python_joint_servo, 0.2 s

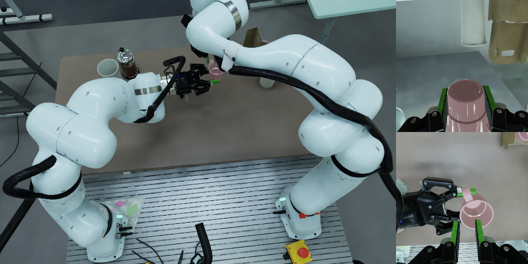R joints 24 6 11 -91 -4 95 37, 486 -88 278, 0 -7 -100, 2 -100 7, 26. L joints -48 17 16 -123 -122 110 -33, 479 -107 177, 8 -100 0, 100 8 0, 51. Camera -171 10 1131, 40 -2 -92, -10 -99 -2
right.servo_j([0.416, 0.113, 0.188, -1.589, -0.064, 1.661, 0.651])
right.gripper.move(0.026)
left.servo_j([-0.833, 0.294, 0.272, -2.155, -2.123, 1.929, -0.576])
left.gripper.move(0.051)

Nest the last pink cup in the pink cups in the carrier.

right.servo_j([0.424, 0.124, 0.192, -1.568, -0.071, 1.642, 0.681])
left.gripper.move(0.010)
